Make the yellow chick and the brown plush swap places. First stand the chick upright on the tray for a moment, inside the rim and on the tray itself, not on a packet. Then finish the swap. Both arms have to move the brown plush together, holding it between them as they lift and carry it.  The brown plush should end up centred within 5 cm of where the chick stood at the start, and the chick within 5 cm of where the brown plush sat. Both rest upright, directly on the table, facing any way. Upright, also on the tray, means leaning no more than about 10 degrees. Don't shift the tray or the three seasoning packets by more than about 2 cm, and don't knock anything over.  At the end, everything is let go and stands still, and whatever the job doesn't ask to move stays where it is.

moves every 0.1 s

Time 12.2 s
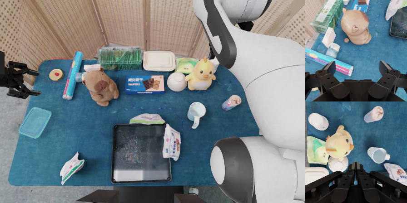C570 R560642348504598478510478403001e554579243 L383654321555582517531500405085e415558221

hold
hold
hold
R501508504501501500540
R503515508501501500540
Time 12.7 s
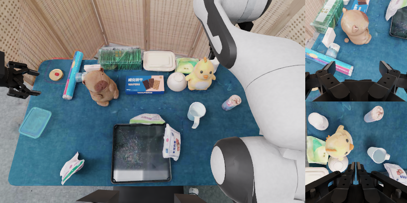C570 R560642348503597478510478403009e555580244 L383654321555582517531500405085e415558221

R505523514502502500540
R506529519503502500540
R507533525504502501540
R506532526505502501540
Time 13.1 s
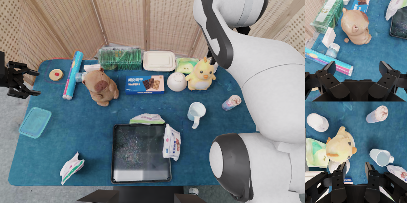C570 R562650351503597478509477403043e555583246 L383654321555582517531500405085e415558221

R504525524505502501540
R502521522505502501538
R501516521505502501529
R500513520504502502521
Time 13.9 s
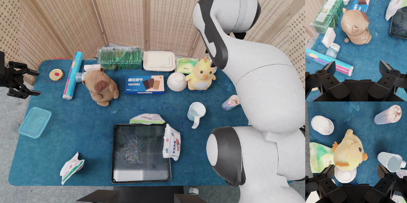C570 R565660356503598479508479403085e557590251 L383654321555582517531500405085e415558221

R498510516504502501500
R498508515504502501500
R498506513504502501500
R498504512504502501500
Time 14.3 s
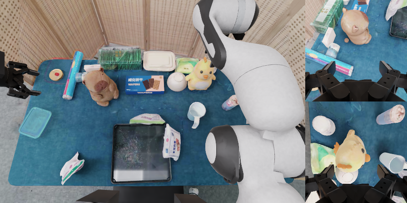C570 R565661358503598480508479402085e557592252 L383654321555582517531500405085e415558221

R497502511504502502500
R497502510504502502500
R497502510504502501500
R498502508503501501500
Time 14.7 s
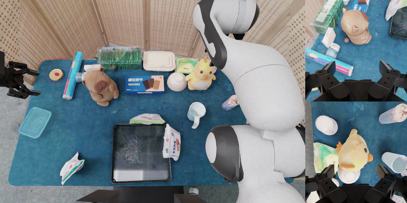C570 R565662359502598482507482402085e557592252 L383654321555582517531500405085e415558221

R498502505
R499501502
hold
hold
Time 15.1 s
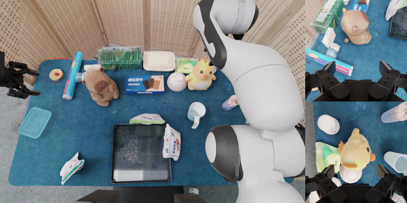C570 R564662360501599483507483402085e557593252 L383654321555582517531500405085e415558221

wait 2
R500512499497500499500
R500522499495500499500
R500525499495500499500
R500526497494500499500
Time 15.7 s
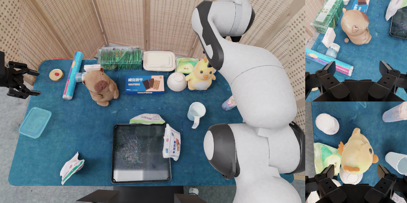C570 R564668361501598481507481402085e557596254 L383654321555582517531500405085e415558221

R500522496494500499500
R500517495494500499500
R500512495495500499500
R500509495495500499500
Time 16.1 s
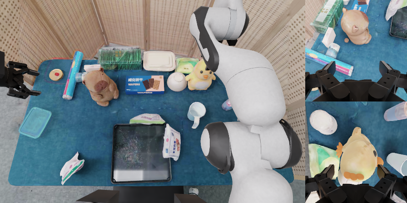C570 R564674361501598478506478403085e557601256 L383654321555582517531500405085e415558221

R501507495496500499500
R501506495496500499500
R501505494496500499500
R501505494496500499500
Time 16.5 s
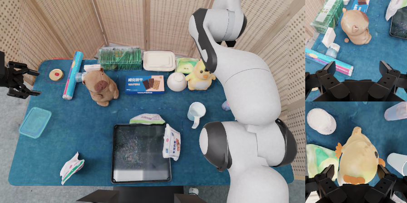C570 R564676361501597477506477403085e557604257 L383654321555582517531500405085e415558221

R501506494497500499500
R501504494
R501502494
R501500495498500499460
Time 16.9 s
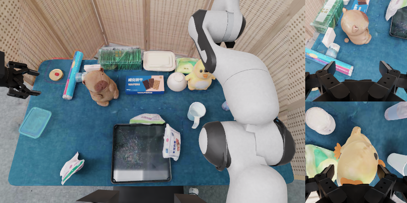C570 R564678360501597476506476403083e557605257 L383654321555582517531500405085e415558221

R501499495498500499460
R501499495498500499460
R501501494498500499460
R501501494498500499460
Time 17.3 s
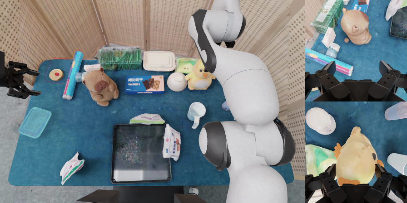C570 R564677361501597476506476403074e557605257 L383654321555582517531500405085e415558221

R501501494498499499460
R501501494
R501501494
R501501494
R501501494
R501501494
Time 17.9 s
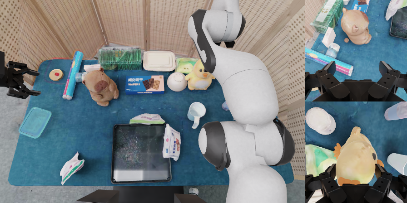C570 R564678360501597476506476403074e557605257 L383655321555582517531500405085e415558221

R502501494
R502500495
R502500495
R501500496
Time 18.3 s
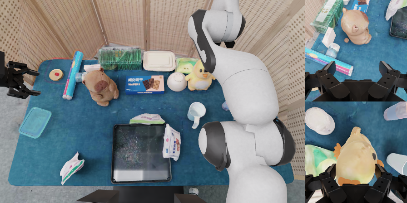C570 R564678360501597475506475403074e557605257 L383655321555582517531500405085e415558221

R501500497
R501500497
R501500498
hold
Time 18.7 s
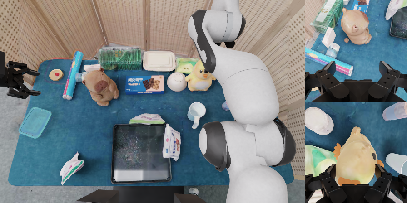C570 R564678359501597475506475403074e557604257 L383655321555582517531500405085e415558221

hold
hold
hold
hold
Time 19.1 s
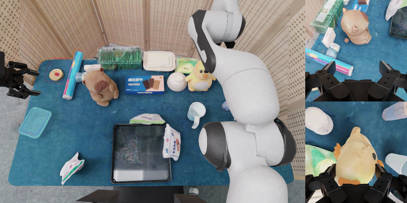C570 R564678359502597474506474404074e557604257 L383655321555582517531500405085e415558221

R501490499
R502479497
R502461493
R501442493
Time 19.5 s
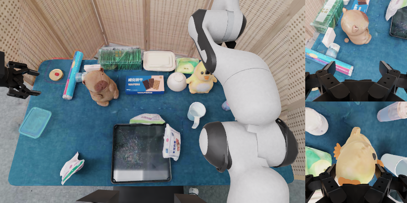C570 R565677356502596471506471405074e557603256 L383655321555582517531500405085e415558221

R498425488504501501490
R495415482505501501490
R491414475505501501490
R486417469505502501490
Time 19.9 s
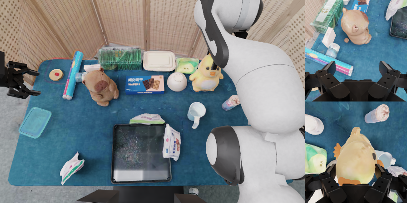C570 R564654349502596471506471404074e556588249 L383655321555582517531500405085e415558221

R477428462505502500490
R468437456506503500490
R463454457506503500490
R461468460506503500490
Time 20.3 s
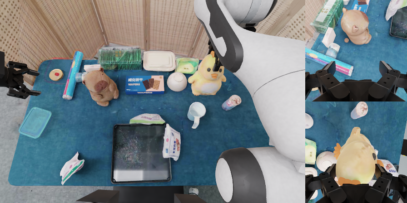C570 R557638336502595470506470405074e554572236 L383655321555582517531500405085e415558221

R462478467507503500490
R472486481508503501490
R471490484509504501490
R469491485509504501490
